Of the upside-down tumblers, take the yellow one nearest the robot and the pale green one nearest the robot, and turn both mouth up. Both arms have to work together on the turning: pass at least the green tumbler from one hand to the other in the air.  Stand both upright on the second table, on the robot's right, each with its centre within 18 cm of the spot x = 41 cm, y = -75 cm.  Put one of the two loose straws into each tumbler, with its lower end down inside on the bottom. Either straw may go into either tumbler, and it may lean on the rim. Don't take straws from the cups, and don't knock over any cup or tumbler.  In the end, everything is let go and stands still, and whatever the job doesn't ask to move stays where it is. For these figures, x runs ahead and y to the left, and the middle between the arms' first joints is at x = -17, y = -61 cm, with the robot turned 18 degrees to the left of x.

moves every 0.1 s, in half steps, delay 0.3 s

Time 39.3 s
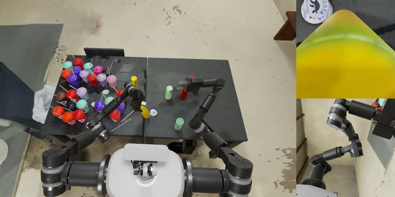C561 R550752419400502490501599515080e578768354 L489818409534593488471498404052e414778356

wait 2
L528482494499498485490e507508492
L600424483494490446490e524528469
L650342483489480404490e546546442
L630274501485470379490e559556423
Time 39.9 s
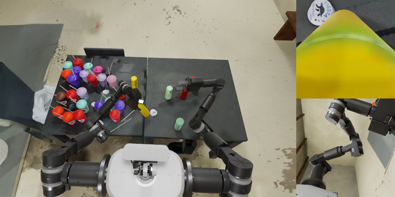C561 R550752419400502490501599515080e578768354 L489814410544589487473500404052e412782352

L559252525485464379490e563552414
L488286538488462400490e556542422
L464370530489474438490e535524447
L481456510495490478490e514508479
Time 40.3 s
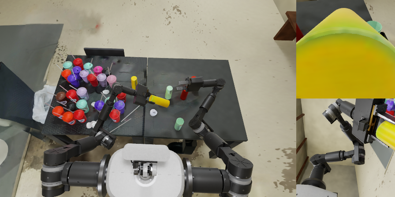C561 R550752419400502490501599515080e578768354 L514770411597525498497505400052e420790341

L496494502
hold
hold
hold
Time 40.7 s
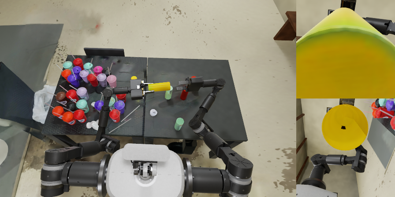C561 R550752419400502490501599515080e577768354 L509753415600499509509500400052e426794333

R454502499e469502489
R368506498e417504472
R351502493e405502467
R421498488e449498482
R481498494
hold
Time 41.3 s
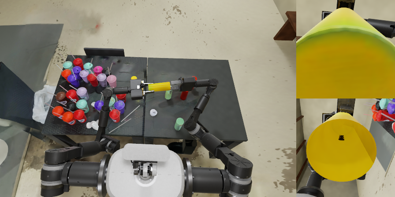C561 R534753419400502491501599515080e569768352 L509753415600499509509500400052e426794333

hold
hold
R500500500498500501460
R500500500498500501460
R500500500500500500460
